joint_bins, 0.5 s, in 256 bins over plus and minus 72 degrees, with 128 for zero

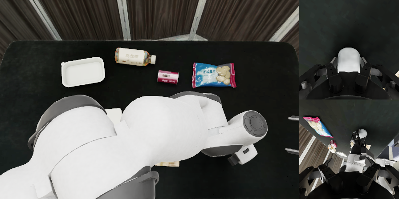R joints -39 -5 -17 -141 40 94 -30, 310 -426 233, 26 78 -57, -96 13 -26, 85. L joints -37 37 -22 -114 24 146 26, 307 -270 17, 0 0 -100, -56 83 0, 63. Camera 157 -9 857, 37 2 -93, 5 -100 0

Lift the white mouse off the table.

128 128 128 128 128 128 128 255 130 125 126 127 126 127 129 47
